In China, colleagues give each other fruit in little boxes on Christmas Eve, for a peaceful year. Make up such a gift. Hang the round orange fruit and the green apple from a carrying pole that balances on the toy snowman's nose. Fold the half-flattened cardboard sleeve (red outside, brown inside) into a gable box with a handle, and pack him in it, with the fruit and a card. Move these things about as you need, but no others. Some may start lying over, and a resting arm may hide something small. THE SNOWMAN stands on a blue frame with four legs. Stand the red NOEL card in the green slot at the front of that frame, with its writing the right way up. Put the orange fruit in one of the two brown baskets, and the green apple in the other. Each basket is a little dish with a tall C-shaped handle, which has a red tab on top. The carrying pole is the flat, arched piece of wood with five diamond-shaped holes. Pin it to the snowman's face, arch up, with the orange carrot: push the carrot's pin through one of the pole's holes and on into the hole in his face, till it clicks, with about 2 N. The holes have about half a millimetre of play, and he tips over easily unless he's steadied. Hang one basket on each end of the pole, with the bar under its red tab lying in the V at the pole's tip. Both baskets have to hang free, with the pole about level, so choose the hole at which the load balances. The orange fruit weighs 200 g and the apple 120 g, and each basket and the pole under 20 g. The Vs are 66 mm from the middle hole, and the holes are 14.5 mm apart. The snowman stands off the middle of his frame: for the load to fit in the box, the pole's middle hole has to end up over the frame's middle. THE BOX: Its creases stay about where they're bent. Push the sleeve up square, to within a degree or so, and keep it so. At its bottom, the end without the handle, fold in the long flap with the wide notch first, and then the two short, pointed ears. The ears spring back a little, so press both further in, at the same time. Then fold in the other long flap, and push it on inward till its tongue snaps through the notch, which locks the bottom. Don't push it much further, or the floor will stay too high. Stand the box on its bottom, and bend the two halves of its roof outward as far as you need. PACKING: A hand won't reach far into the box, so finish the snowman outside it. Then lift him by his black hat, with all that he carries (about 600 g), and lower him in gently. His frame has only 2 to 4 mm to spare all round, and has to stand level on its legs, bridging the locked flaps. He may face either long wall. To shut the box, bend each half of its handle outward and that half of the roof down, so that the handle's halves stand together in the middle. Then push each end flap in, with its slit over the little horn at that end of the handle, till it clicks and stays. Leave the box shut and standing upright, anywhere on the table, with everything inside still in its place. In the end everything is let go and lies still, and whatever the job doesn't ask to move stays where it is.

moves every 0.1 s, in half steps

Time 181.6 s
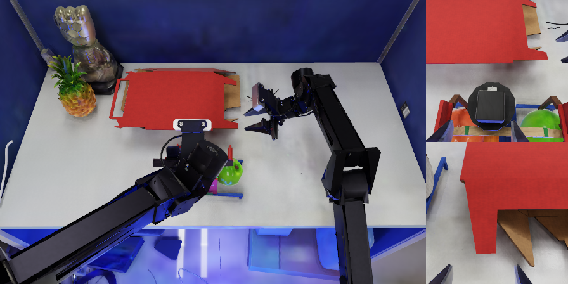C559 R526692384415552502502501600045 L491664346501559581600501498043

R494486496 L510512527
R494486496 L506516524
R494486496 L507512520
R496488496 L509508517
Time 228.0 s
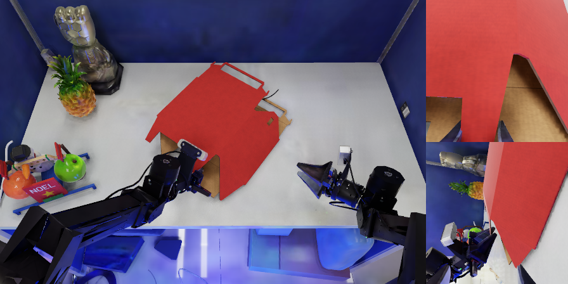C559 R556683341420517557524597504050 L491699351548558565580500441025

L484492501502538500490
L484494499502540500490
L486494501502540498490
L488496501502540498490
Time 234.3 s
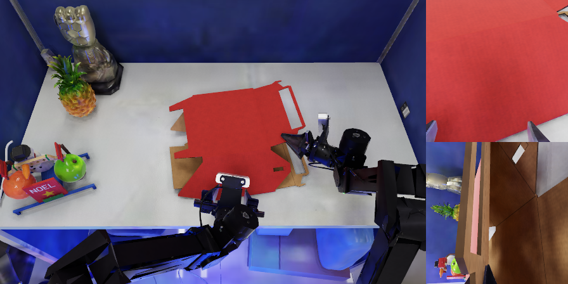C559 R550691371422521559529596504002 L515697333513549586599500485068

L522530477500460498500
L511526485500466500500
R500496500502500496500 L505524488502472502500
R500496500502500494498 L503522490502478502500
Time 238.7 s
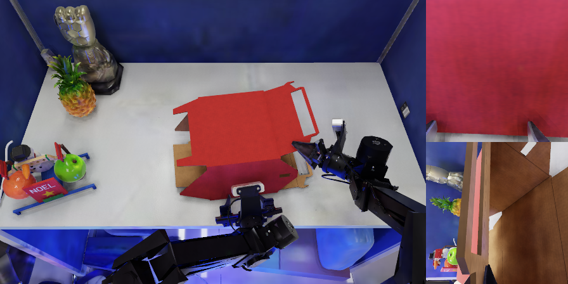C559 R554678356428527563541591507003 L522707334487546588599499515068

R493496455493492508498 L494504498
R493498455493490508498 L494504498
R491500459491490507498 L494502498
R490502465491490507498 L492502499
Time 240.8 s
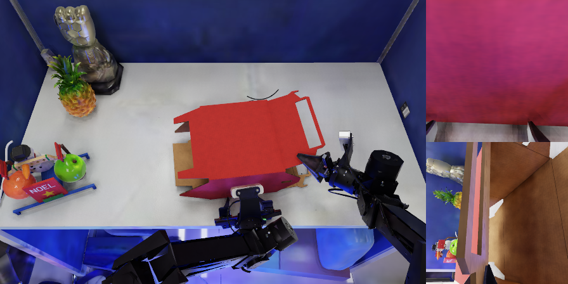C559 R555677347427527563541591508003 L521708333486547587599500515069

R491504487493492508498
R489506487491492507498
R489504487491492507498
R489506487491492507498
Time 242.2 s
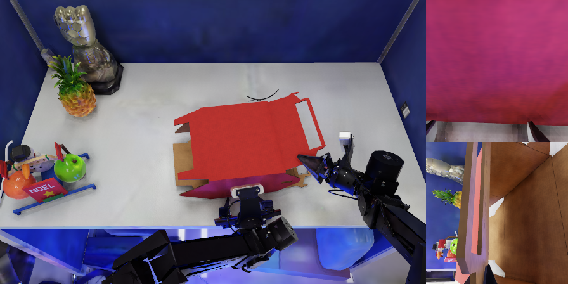C559 R555677346427528563540591506003 L521708333486547587599500516069

R489508483490492505498
R489508483491494507498
R491508485491494507498
R491506487491494507498
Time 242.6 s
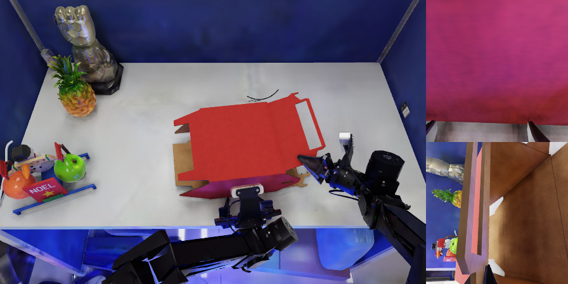C559 R555677346427529562541591506003 L521708333486547587599500516069

R491508487489494507498
R489508487489494507498
R491508487491494507498
R491508487491494507498
R491506487491494507498
R491506487491494507498
R491508487491494507498
R491508487491494507498
R491506487491494507498
R491506487491494507498
R491508485491494507498
R489508483491494507498
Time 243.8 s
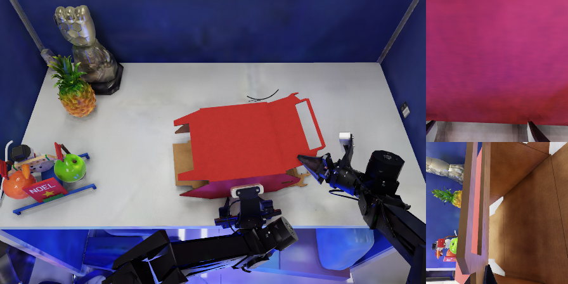C559 R555677346427529562541591506003 L521708333486547587599500516069

R489508483491494507498
R491508485489494507498
R491508487489494507516
R491508485489494507516
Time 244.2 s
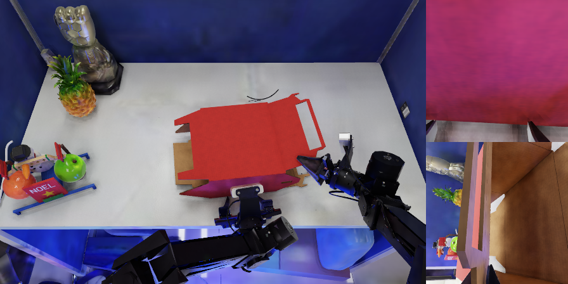C559 R555677345426528561540592505011 L521707333486546588599500516069

R493506489492494505511
R494506494494498504500 L502504496
R496506496494498504500 L502504496
R498506496494498504500 L502504496
R498506496494498504500 L502504496
R496508496494498504500 L504494470
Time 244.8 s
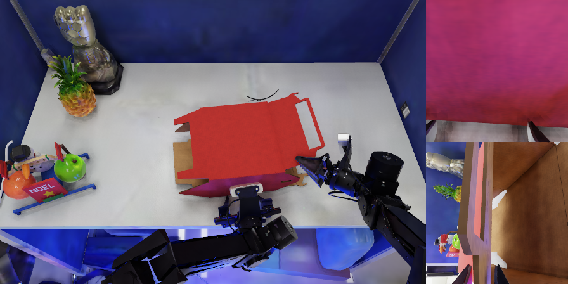C559 R554677344425528560539592505017 L520707333485546588599499517069

R496508496494498504500 L508484444
R498506502498508504500 L492466439496506500500
R499504510504518504500 L471456450496510502500
R501502514506522502500 L466456470498508502500
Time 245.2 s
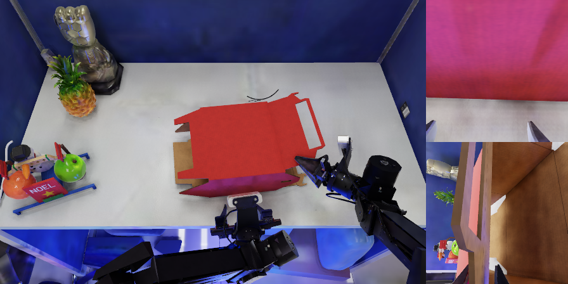C559 R554677345429526565539592506017 L518699324489546588599499514069

R503500516506524502500 L466458476498516502500
R503502516506524504500 L462458475496524504500
R505502516506524504500 L465452482496526502500
R505500518508526505500 L467450488496532502500
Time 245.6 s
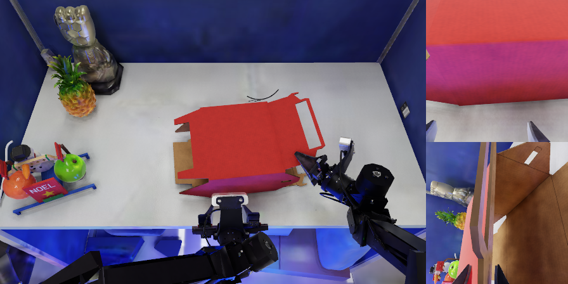C559 R554676348439521577540591507017 L509688320499547588600499501069

R505504520508530505500 L462454491496536506500
R505504518506524504500 L474466494496530506500
R507502518506526502500 L476466498498534504500
R507504520508532503500 L470466500496542506500
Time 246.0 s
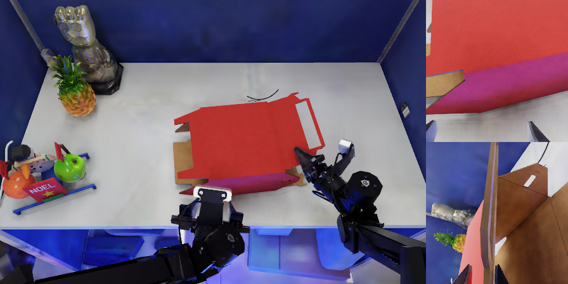C559 R554676351452515587541591507017 L501679320515549586599501483069

R508506523510536503500 L467458508498546504487
R510504525512538505500 L473462508498548506487
R511502517508524505500 L477472508495550508480
R510502507502512504500 L479476511496550506486
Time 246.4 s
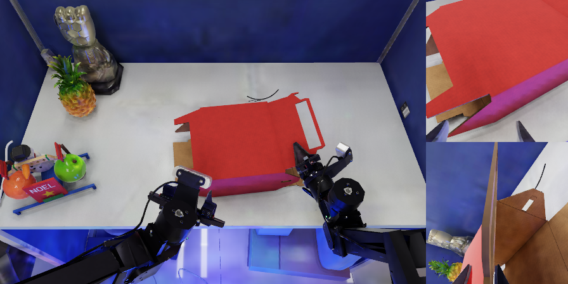C559 R554675354467508594542590507017 L494671323533549581592501462051

R506506502 L479482513495550508481
R504512500 L481486513495550508487
R502510500 L487486515496552506481
R502512500 L491484519498552504487
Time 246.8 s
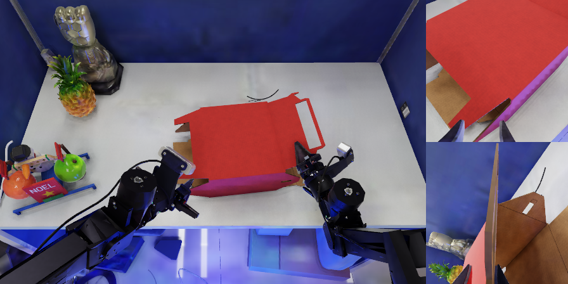C559 R555675354469507595542590507017 L487666329553553567577503437024

R502512500 L495490522498552504483
R502512500 L496496524496552504488
R502512500 L498502526496552502485
R502512500 L498502528496552502491
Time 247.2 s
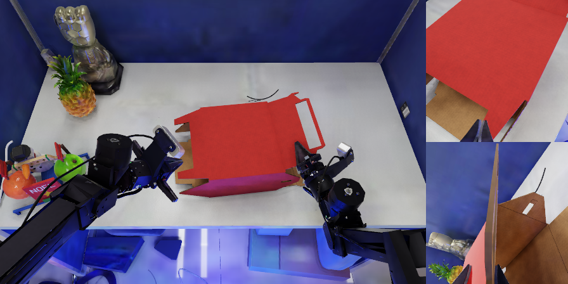C559 R555675354469507595542590507017 L483664336566555552560503420000

R502512500 L502510532496552502500
R502512500 L506514536496552500500
R502512500 L511526541496550500500
R502512500 L515528539496546498500
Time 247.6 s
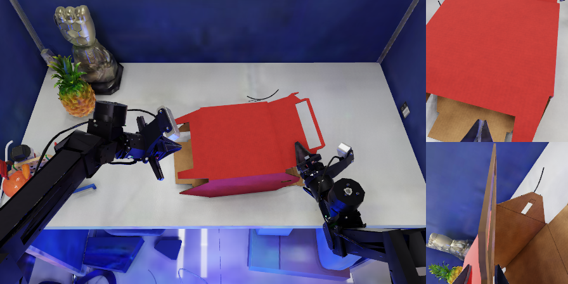C559 R555675354469507595541591506017 L482667349576558529534503406000

R502508500 L516524523496536496500
R500506500498500500483 L519520513496526496500
R500504500498500500483 L521516511496520494500
R500504500498500500494 L521518509496516494500
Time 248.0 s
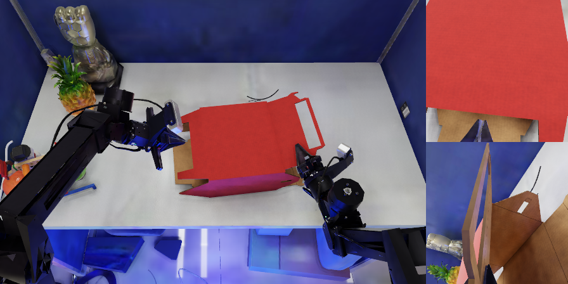C559 R555676354469508595541591505003 L484672354578559519522502403000

L520516505494514494500
L518510505496512494500
L516508501497510492500
L516508499497510492500
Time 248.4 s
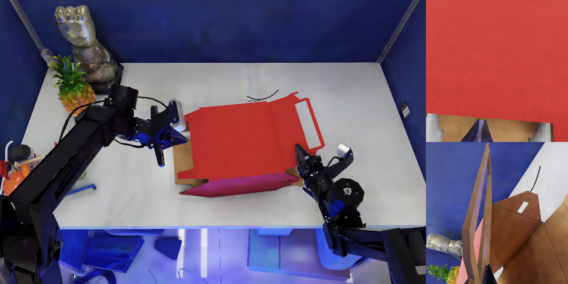C559 R555676354469509595541591505003 L485674357578560516519502402000

L516506501497510492500
L516506501497510492500
L516504497495510492500
L513502493495508492500
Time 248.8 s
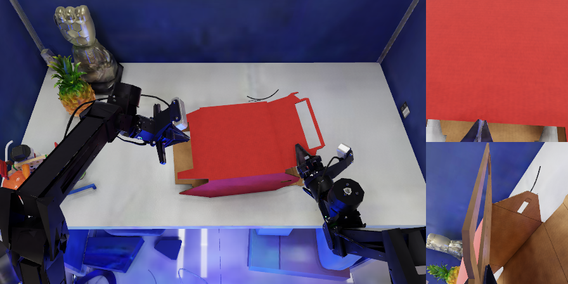C559 R555676354469509595541591505003 L486676359579560515517502401000

L511498489497506492500
L511498489497506492500
L511496491497506492500
L511494491497506492500
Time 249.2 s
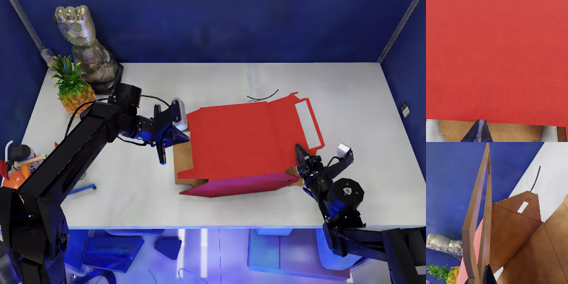C559 R555676354469509595541591505003 L486676359579560514517502401000

L511494491497506492500
L511496491496506494500
L511496489496506494500
L511498489497506492500
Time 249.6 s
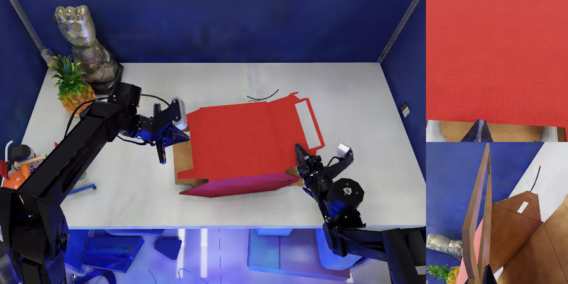C559 R555676354469509595541591505003 L486676359579560515517502401000

L511500491497506492500
L511498489497506492500
L511498491497506492500
L511498491497506492500
L505494492496504494500
L490490495498502498500
L484488497500500500500
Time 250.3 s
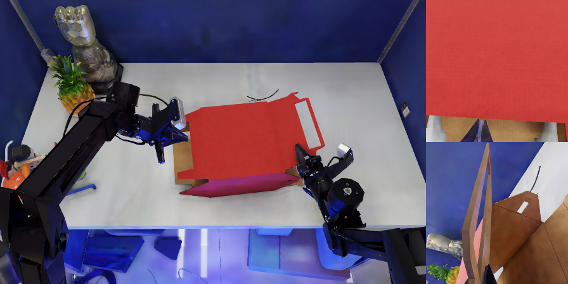C559 R555676354469509595541591505003 L485676359579560515517502402000

L490490495
L503492492
L507494490498504496500
L509496491498504496500
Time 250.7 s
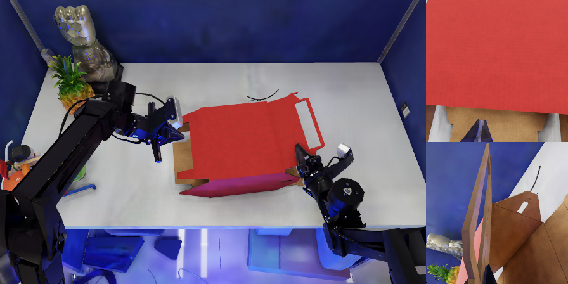C559 R555676354469509595541591505003 L482675360577562517519503402000

L509496491498504494500
L509494491498506494500
L509494491498506494500
L509494491498506494500
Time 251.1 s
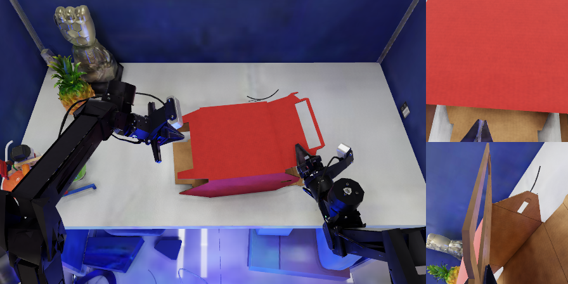C559 R555676354469509595541591505003 L482675360577562517519503402000

L511496491496504494500
L511496491496504494500
L509496491496504494500
L509496491496504494500
L509494491496504494500
L511496491496504494500
L519506491497506492500
L527516492497508490500
L535524492495510490500
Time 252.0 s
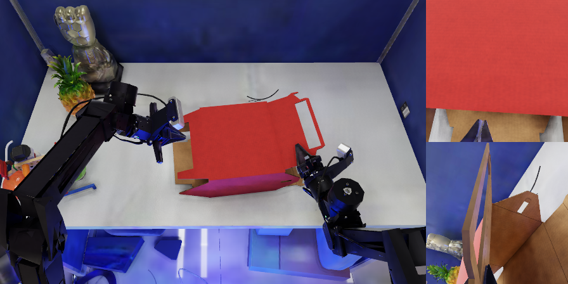C559 R555676354469509595541591505003 L484677360577561516518504402000

L537528490493510489500
L533528490493510489500
L529526492495508488500
L529530492495506490500
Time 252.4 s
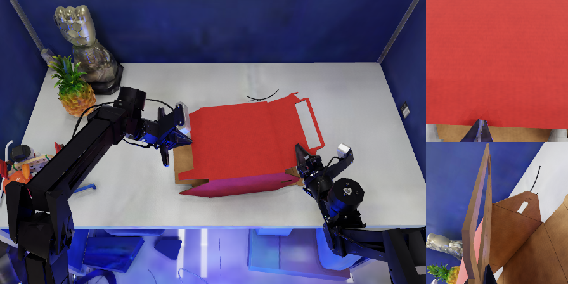C559 R555676354470509595541591505003 L487682361579560514516502401000

L531530492495506492500
L539526493497506492500
L545522491496506494500
L545512493496506494500
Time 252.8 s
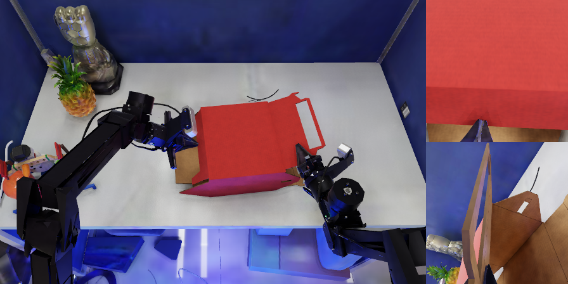C559 R556676355470509595541591505003 L491687361579560514516502401000

L545504493494506494500
L544500495495506492500
R494498498 L545500493497506492500
R492498497 L513498489497504490500
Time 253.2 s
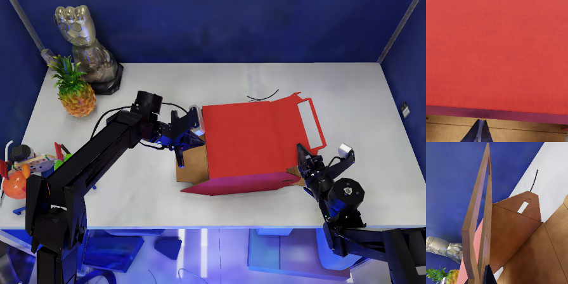C559 R557676355471509595542591504003 L495688363579560515517502401000

R492500497 L481498487497500488500
R492500497 L459494483497498486500
L451486491501496486500
R506498502 L458486501501498486500
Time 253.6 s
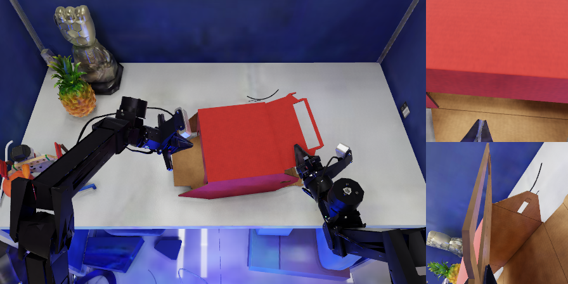C559 R555676354468509594541591505003 L486688362579558519522501403000

R508500503 L463490510501498486500
R508500503 L476492532501500486500
R506498502 L486494553501500488500
R506498502 L497498544499502490500
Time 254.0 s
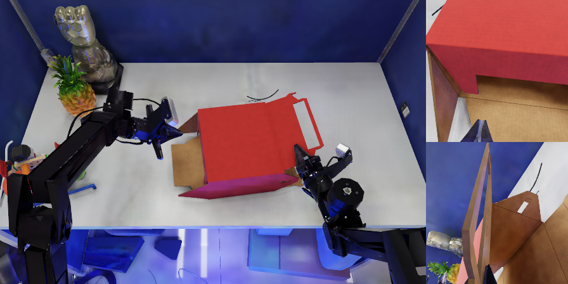C559 R555676354468509594541591505003 L480687372580554525527503404000

R508500503 L497502540495502492500
R506498502 L496498552495502490500
R506498502 L497500546495502490500
R508500503 L495510546495502490500
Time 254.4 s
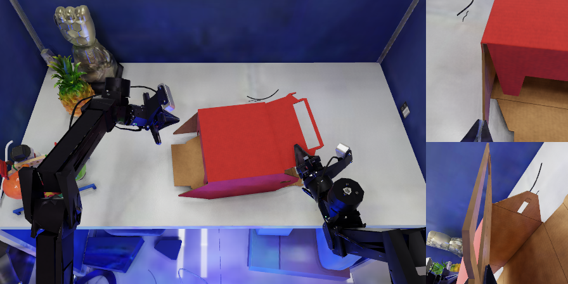C559 R555676354468509594541591505003 L477688384580553527530504405000

R506498502 L497512550495502490500
R506498502 L502512530495502492500
R508498503 L506528506493502491500
R506500502 L510536499495504492500
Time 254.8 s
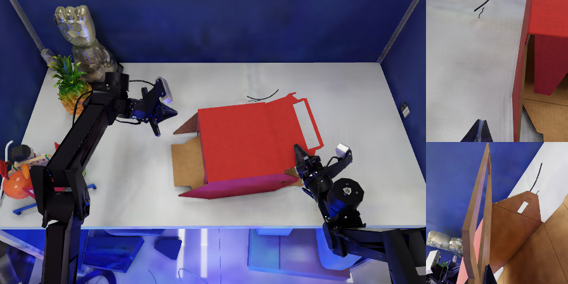C559 R555676354468509594541591505003 L475691391580553529532502405000

R506500502 L512538499497506492500
R508498503 L512534495497506492500
R508498503 L515526491499506492500
R506500502 L515520491499506492500
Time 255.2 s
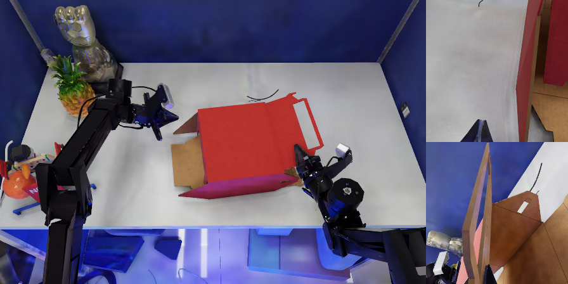C559 R555676354468509594541591505003 L475698391580553529533502405000

R506500502 L513518491499506492500
R506498502 L513516491499506492500
R506498502 L513518489497506492500
R508498503 L513516489497506492500
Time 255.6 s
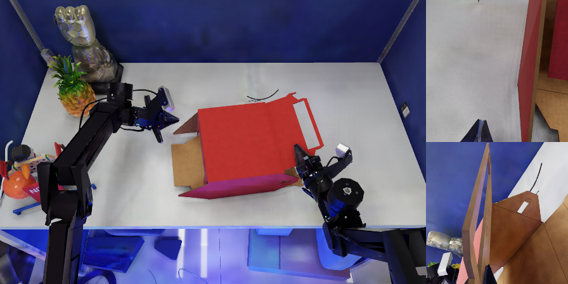C559 R555676354468509594541591505003 L475701391580552529533502406000

R508498503 L515516489497506492500
R506500502 L515510489497506492500
R506500502 L513506489496506494500
R506498502 L513502489496506494500
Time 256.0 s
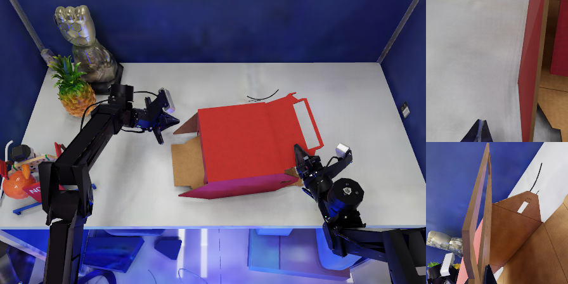C559 R555676354468509594541591505003 L475702391580552529533502406000

R506498502 L513502489496506494500
R508500503 L513502489496506494500
R508500503 L513502489496506494500
R506498502 L511502489496506494500
R506498502 L509500491498506494500
R506500502 L506498494500504496500
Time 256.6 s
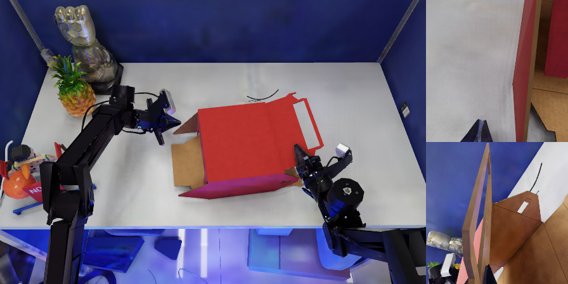C559 R555676354468509594541591505003 L476703390581551527531500405000

R506500502 L504498496
R508498503 L504498496
R506498502 L504498496
R506500502 L504498496
R508500503 L504498496
R508498503 L504500496
R506498502 L502500496
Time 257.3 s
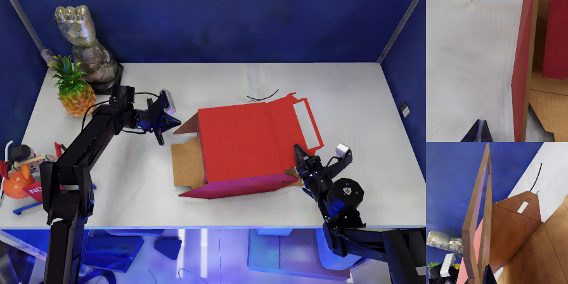C559 R555676354468509594541591505003 L477703390582551527531500405000

R506498502
R506500502
R506500502
R508498503
R508498503
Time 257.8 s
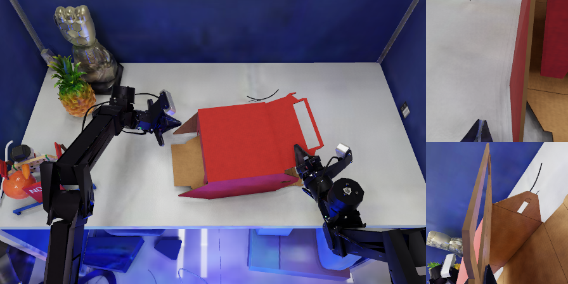C559 R555676354468509594541591505003 L477703390582550526530500405000

R506500502
R506498502 L501498486
R506498502 L500500472500498500500
R506500502 L502494468
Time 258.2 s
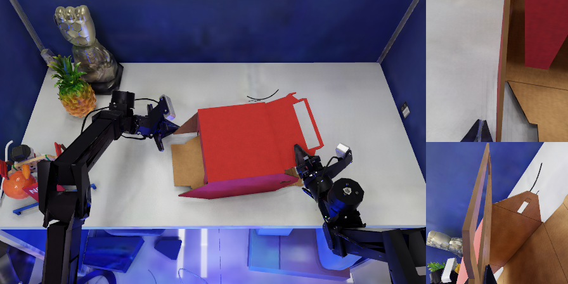C559 R555676354468509594541591505003 L477705386582551525530498405000

R508500503 L506488472504496498500
R508498503 L510490475
R506498502 L512494475
R506500502 L518494475
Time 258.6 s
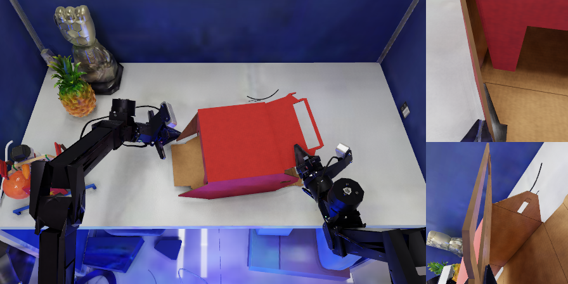C559 R555676354468509594541591505003 L479703379583549526531499405000

R508500503 L522496477
R506498502 L525496480
R506498502 L527496482
R508500503 L531496486
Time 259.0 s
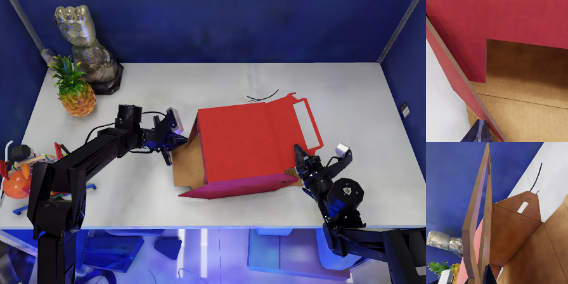C559 R555676354468509594541591505003 L484703375583550527531500405000

R508500503 L533494488
R506498502 L537494492
R506498502 L540496495
R506500502 L507492490498498500500
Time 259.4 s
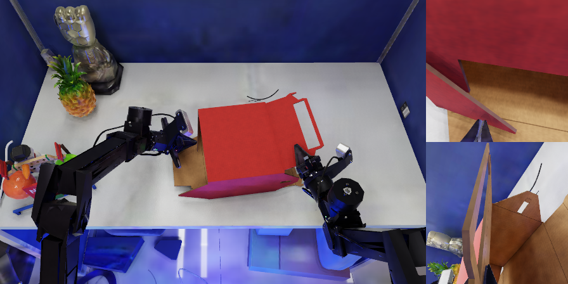C559 R555676354468509594541591505003 L489703373582550528532500405000

R506498502 L471488488498496500500
R506498502 L449482485500494500500
R506500502 L443482484502494500500
R506500502 L460472465502492500500
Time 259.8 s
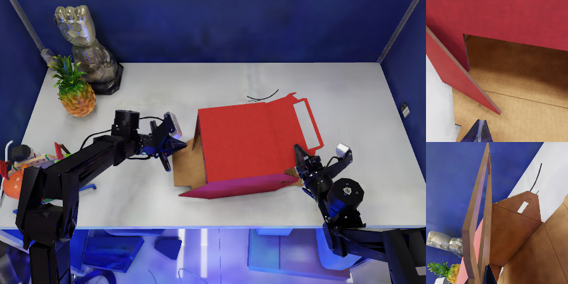C559 R555676354468509594541591505003 L481701368581551530535499406000

R506498502 L473460450502490500500
R506498502 L486454445502490500500
R506500502 L490460445502488500500
R506500502 L493474455500488502500
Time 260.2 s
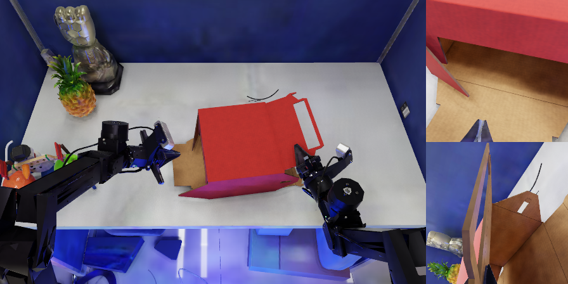C559 R555676354468509594541591505003 L478693356580550534539499408000

R506498502 L499486454500488502500
R506498502 L504494444500488502500
R506498502 L505496450500490502500
R506500502 L507494452502490500500
